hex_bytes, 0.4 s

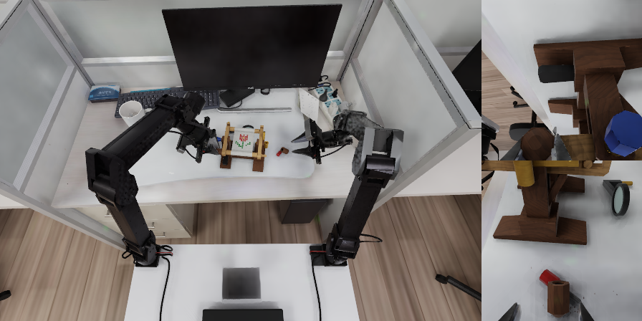R 189 777 502, -91 42 4, 4 -1 100, 40. L -89 726 454, 49 87 -5, 11 0 99, 20. Camera 833, -1 87 50, 100 1 0

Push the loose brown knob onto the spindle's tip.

7888537F281384C80B86E800800800800800800EC4
